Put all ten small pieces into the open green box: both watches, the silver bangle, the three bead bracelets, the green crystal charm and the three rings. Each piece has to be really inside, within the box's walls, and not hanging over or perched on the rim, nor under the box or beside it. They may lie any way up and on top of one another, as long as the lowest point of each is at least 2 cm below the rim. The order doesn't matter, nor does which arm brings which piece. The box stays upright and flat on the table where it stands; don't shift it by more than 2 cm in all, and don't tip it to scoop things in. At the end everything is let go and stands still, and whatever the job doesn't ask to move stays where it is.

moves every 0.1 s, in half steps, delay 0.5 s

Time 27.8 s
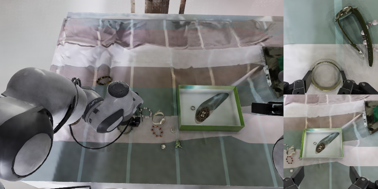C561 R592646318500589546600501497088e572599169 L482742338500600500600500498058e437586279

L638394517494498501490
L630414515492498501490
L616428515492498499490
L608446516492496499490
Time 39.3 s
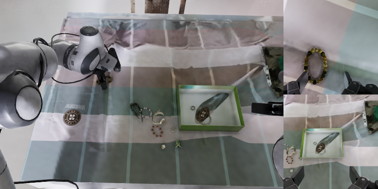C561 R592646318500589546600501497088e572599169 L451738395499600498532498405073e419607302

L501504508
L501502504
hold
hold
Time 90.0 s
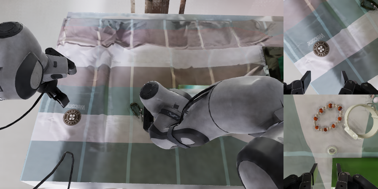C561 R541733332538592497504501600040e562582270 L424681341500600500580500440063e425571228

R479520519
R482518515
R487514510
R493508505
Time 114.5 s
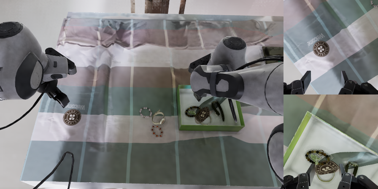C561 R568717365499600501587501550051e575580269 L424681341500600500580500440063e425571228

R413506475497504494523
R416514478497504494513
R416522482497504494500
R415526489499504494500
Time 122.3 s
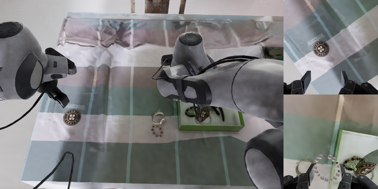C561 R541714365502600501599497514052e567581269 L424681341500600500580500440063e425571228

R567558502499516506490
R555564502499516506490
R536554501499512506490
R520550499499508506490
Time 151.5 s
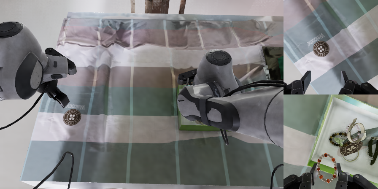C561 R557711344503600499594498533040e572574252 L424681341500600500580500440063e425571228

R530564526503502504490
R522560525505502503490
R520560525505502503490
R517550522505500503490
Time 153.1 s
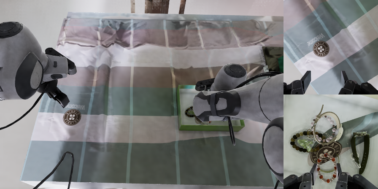C561 R576734348502600498597499523040e575582271 L424681341500600500580500440063e425571228

R506510513505498503515
R503510510505498503515
R501508506503498504515
R496506503500498502509
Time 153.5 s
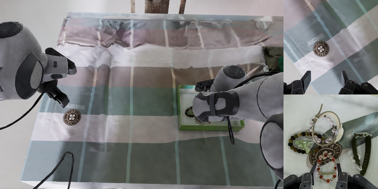C561 R576736348502600498597499523040e575583273 L424681341500600500580500440063e425571228

R494502501
R494498501
R496498501
hold
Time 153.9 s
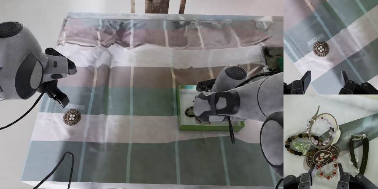C561 R578737350501600499597499523050e576583274 L424681341500600500580500440063e425571228

hold
hold
hold
hold
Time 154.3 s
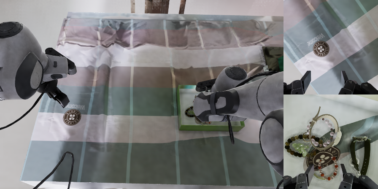C561 R577738350500600500597500524055e576584274 L424681341500600500580500440063e425571228

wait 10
R500474498
R500450498
R506402499
R510362499
R523334494
R535324491
R556332483
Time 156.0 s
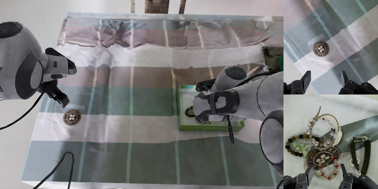C561 R577737350500600499597500524055e576583273 L424681341500600500580500440063e425571228

R572346481
R570386481
R562420484
R537460488
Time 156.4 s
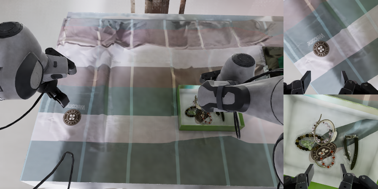C561 R579720351501600498597500524055e576578262 L424681341500600500580500440063e425571228

R517484493
R504498497
hold
hold
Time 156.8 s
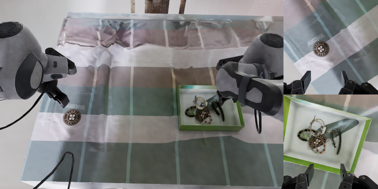C561 R588698349501600499597500523055e577573247 L424681341500600500580500440063e425571228

hold
hold
hold
hold
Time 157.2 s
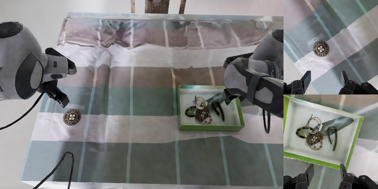C561 R592694348500600499597500523055e577572243 L424681341500600500580500440063e425571228

hold
hold
hold
hold
hold
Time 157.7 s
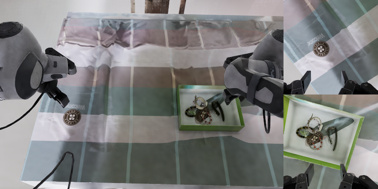C561 R592694348500600499597500524055e577572243 L424681341500600500580500440063e425571228

hold
hold
hold
hold
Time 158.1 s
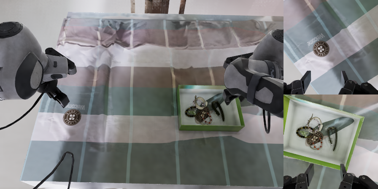C561 R592694348500600499597500524055e577572243 L424681341500600500580500440063e425571228

done
